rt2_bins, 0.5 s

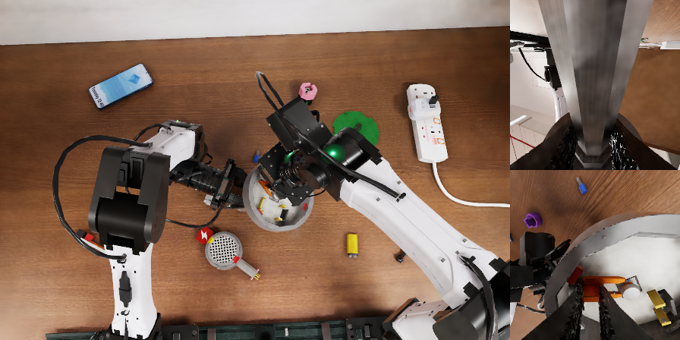R 283 -3 193, 18 40 -90, -72 -57 -39, 12. L 272 15 105, -37 -92 -16, 93 -37 0, 30. Camera 33 24 906, 35 0 -94, -4 -100 -1

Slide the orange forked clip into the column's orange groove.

0 124 125 126 128 128 128 255 128 128 128 128 128 128 213
